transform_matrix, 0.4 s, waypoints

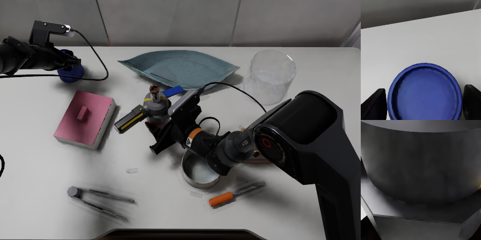R 362 33 57, 63 68 -37, 74 -68 0, 62. L 548 317 69, 62 -10 -78, -16 -99 -1, 60. Camera 0 -28 706, 48 0 -88, 1 -100 0
right matrix: 0.248 0.737 0.629 0.362 0.276 -0.676 0.683 0.033 0.929 0.004 -0.371 0.057; gripper: 0.062
left matrix: 0.765 -0.162 0.623 0.548 -0.130 -0.987 -0.097 0.317 0.630 -0.007 -0.776 0.069; gripper: 0.060

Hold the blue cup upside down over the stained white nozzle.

right matrix: 0.260 0.737 0.624 0.363 0.275 -0.676 0.683 0.033 0.925 -0.006 -0.379 0.053; gripper: 0.053
left matrix: 0.765 -0.162 0.623 0.548 -0.129 -0.987 -0.098 0.317 0.630 -0.005 -0.776 0.069; gripper: 0.049
